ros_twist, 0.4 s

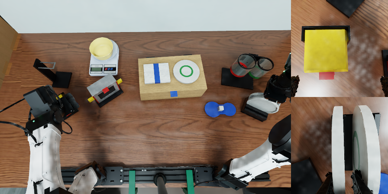R 317 -464 113, -5 -16 -99, -88 47 -3, 16. L 274 401 137, 48 31 -82, 56 -83 1, 86. Camera 64 34 799, 35 3 -94, 1 -100 -3

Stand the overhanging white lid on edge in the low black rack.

right_twist: {linear: {x: 0.003, y: 0.011, z: 0.037}, angular: {x: -0.05, y: -0.08, z: 0.04}}
right_gripper: {position: 0.016}
left_twist: {linear: {x: 0.063, y: -0.241, z: 0.045}, angular: {x: 0.14, y: -0.50, z: -0.11}}
left_gripper: {position: 0.077}
